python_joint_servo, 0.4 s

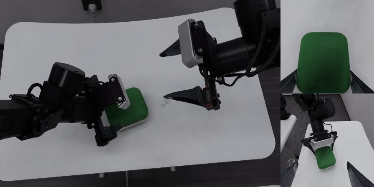R joints 15 89 56 -29 -58 -59, 290 -84 214, 2 89 -46, 100 -4 -2, 88. L joints -33 107 43 7 24 35, 280 36 48, 17 -62 -77, -96 -27 0, 88. Camera 73 -9 687, 36 -3 -93, -9 -100 0
right.servo_j([0.255, 1.562, 0.979, -0.505, -1.016, -1.035])
right.gripper.move(0.088)
left.servo_j([-0.568, 1.867, 0.753, 0.127, 0.416, 0.617])
left.gripper.move(0.088)

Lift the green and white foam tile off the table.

left.servo_j([-0.568, 1.882, 0.741, 0.156, 0.413, 0.611])
left.gripper.move(0.037)
